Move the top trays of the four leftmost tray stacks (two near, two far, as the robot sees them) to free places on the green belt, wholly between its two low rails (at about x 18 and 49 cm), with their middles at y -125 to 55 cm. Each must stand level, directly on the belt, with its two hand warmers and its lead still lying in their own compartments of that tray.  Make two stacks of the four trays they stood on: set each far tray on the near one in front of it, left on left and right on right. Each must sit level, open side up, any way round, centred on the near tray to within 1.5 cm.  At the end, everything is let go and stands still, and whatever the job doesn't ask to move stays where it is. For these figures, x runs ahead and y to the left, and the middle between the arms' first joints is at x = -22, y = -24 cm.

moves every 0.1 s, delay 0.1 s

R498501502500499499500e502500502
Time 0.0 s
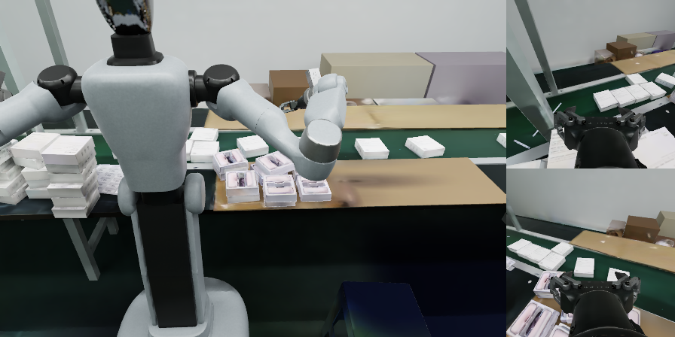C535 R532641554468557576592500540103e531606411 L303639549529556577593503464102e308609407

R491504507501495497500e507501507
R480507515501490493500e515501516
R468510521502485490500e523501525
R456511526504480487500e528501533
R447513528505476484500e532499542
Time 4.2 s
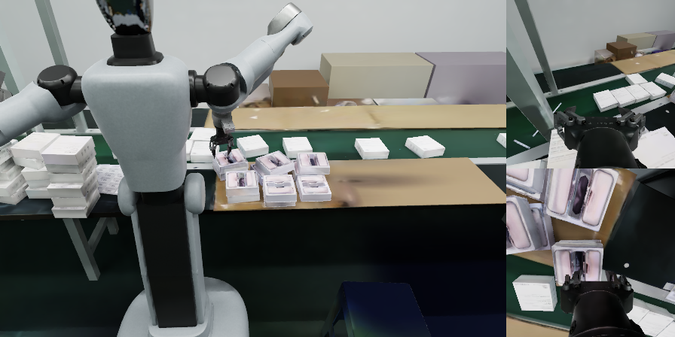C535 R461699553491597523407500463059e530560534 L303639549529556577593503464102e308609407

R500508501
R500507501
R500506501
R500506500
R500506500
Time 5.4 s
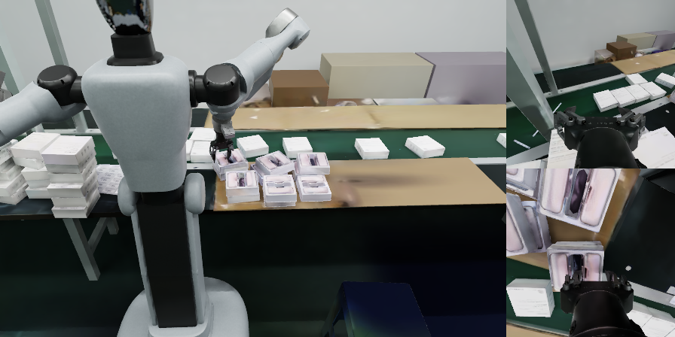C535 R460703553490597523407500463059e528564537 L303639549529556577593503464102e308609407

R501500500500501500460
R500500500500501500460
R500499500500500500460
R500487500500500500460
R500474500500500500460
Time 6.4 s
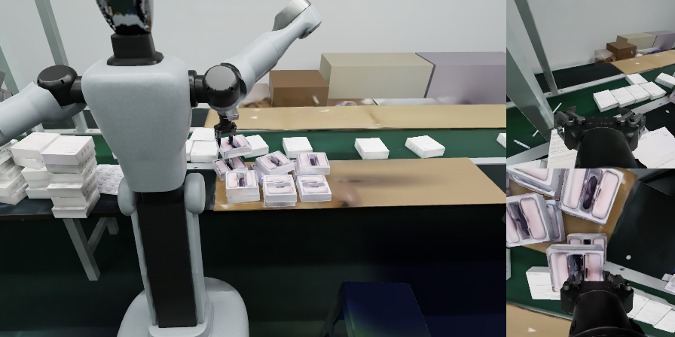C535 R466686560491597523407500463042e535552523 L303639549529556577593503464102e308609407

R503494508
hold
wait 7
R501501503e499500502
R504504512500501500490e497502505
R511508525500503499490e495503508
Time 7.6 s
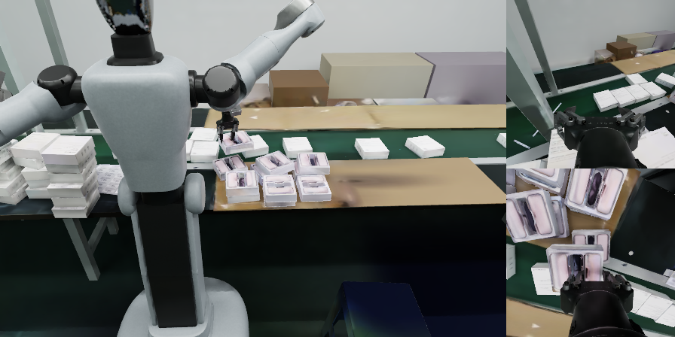C535 R467685563490597523407499464042e535551522 L303639549529556577593503464102e308609407

R518512536499505498490e494505512
R523515546499506499490e492507515
R528516555499506499490e491509516
R536517560499507498490e489510518
R540516563500508498490e488512520
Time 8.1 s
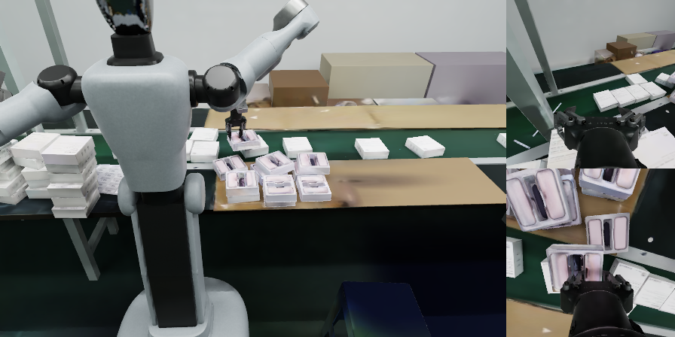C535 R478692584493598520404499473042e532555528 L303639549529556577593503464102e308609407

R542514565500508498490e488514520
R545513564500509498490e487516520
R544510564501509499490e487517520
R543506561501508499490e487517519
R541503557502507499490e487518518
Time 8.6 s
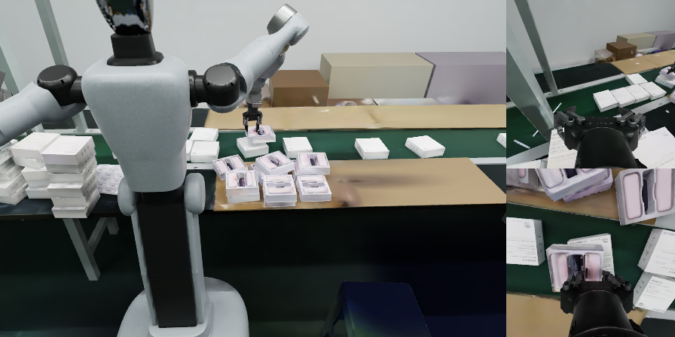C535 R499698612497598519401499486042e526562538 L303639549529556577593503464102e308609407

R538500552502507500490e488517516
R533498545502507500490e489516514
R529497539503506499490e490515512
R522496531502504500490e492512509
R515496523501503500490e493510507
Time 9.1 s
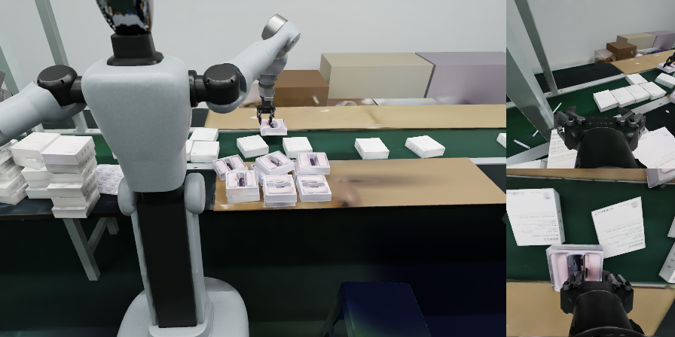C535 R513698631498598521400499496042e521569544 L303639549529556577593503464102e308609407

R511497516e496506504
R503498508e498502502
R501499503
R500499502
R500499502
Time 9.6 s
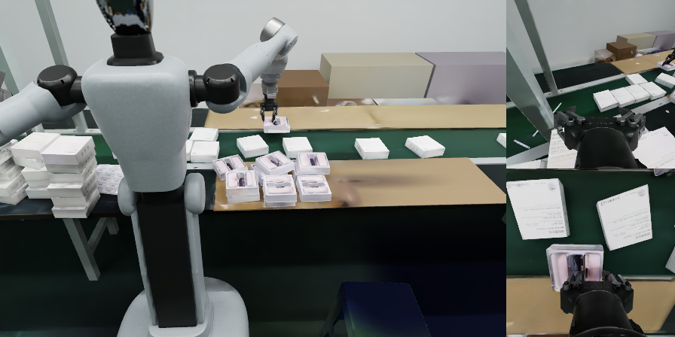C535 R516697635499597522400499498042e520571546 L303639549529556577593503464102e308609407

R500499502
R500499502
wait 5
R498503498501498500490
R496505496501496500490
R495506493500495501490
R496506494500496501490e491494504
R500513496e487498508
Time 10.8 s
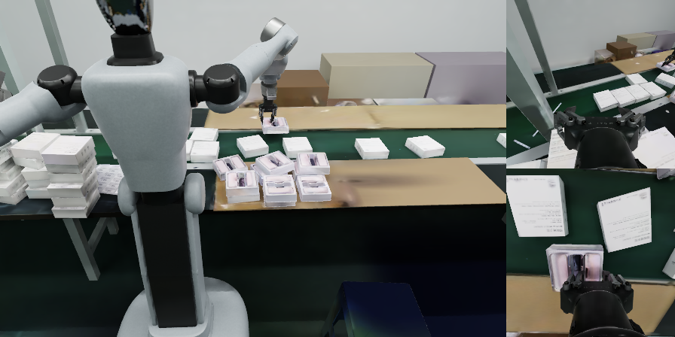C535 R514699634496597523400498492042e520572546 L303639549529556577593503464102e308609407

R502519498
R503514498
R503513498
R502512500e491505506
R501514498e490505507
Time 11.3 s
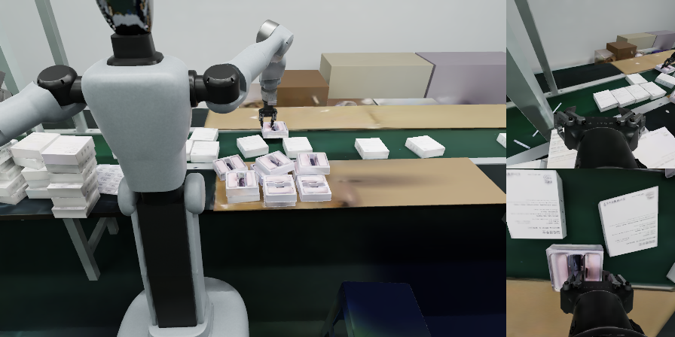C535 R514706633496597523400498491042e516573548 L303639549529556577593503464102e308609407

R502511498
R503509500
R502508500
R502506500
R501505500e492501504
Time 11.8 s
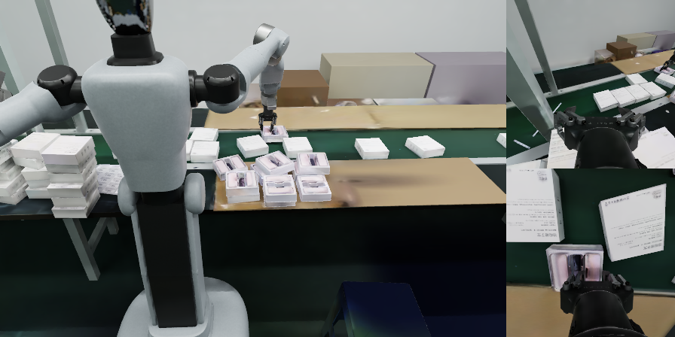C535 R514711632497597523400499491042e514576550 L303639549529556577593503464102e308609407

R501505501e490501505
R503505500
R503505500
R502503500
hold
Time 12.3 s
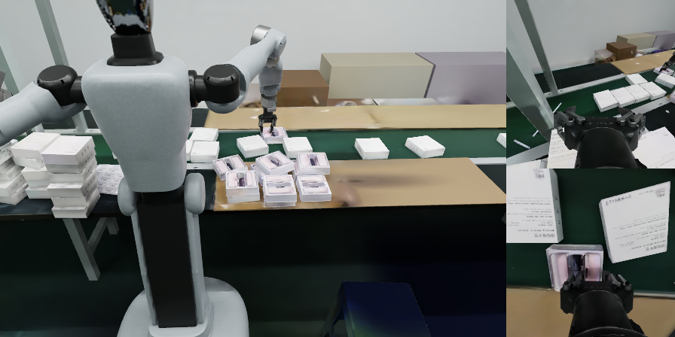C535 R514713632497597523400499491042e512576552 L303639549529556577593503464102e308609407

hold
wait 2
R501500500500500499517
R501499500500500500517
R500499500500500500515
R501499499500500500506
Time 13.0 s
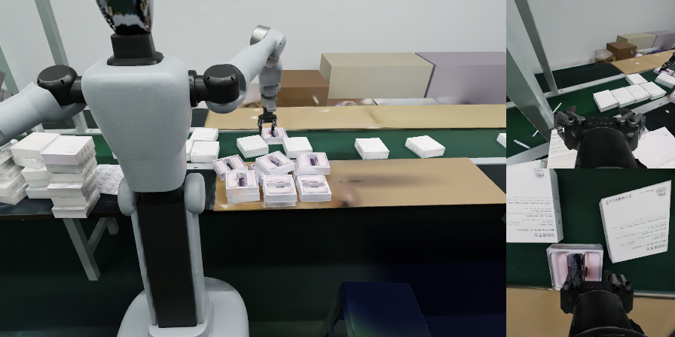C535 R514713633497597523400499491057e511575551 L303639549529556577593503464102e308609407

R501487499
R501476499e495479498
R502462493500497497500e495462493
R503456484500493494500
R501461482501493494500
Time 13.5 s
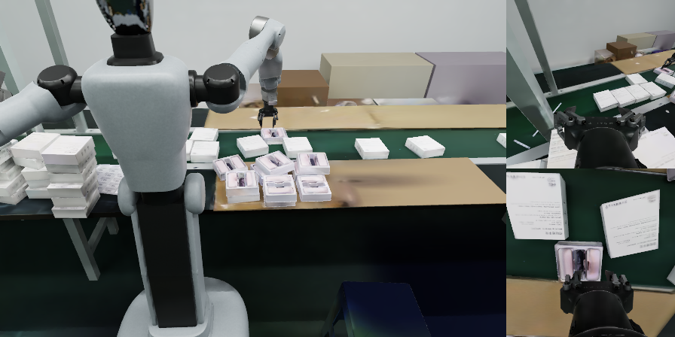C535 R515699631500597524401503486058e510566549 L303639549529556577593503464102e308609407

R501471483501494496500
R500487487500496498500
R500496494e497493498
R499502496e495498501
R500501498
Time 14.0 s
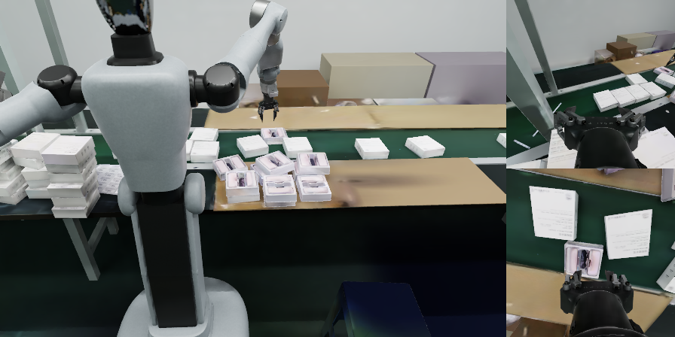C535 R516692627502597525402507481058e511555545 L303639549529556577593503464102e308609407

R499501498
hold
hold
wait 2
R505499496500499499500e500497499
R519498486500497497500e503491494
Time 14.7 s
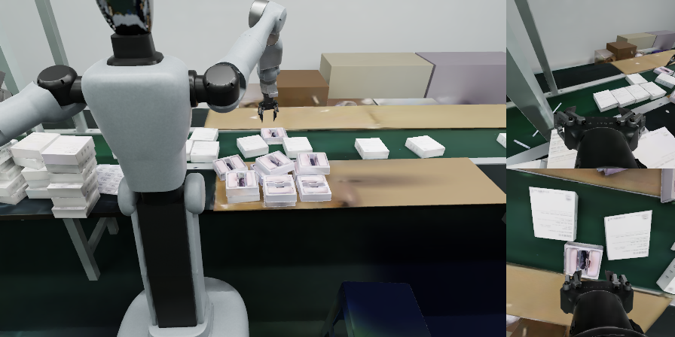C535 R516692626502597525402508480058e511553544 L303639549529556577593503464102e308609407

R536498470501494494500e508483487
R548498451500492493500e513476479
R548500431498490495500e516472473
R540501417498489498500e517470468
R525503404497490502500e518471465
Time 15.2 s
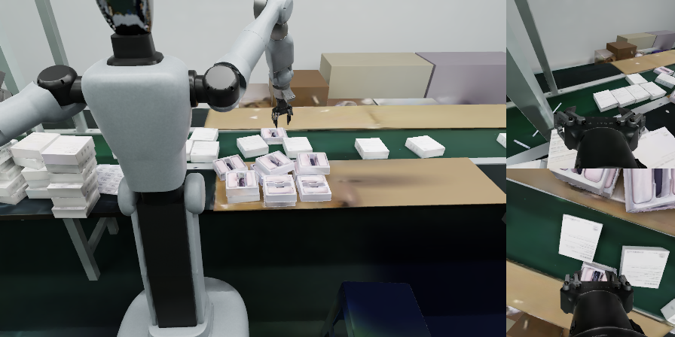C535 R536690602507596527408517464058e515543534 L303639549529556577593503464102e308609407

R506505398495490506500e517474464
R488504402495491509500e516478465
R476502415497493511500e514483469
R472501434498496511500e511488475
R479501459498498507500e507493485
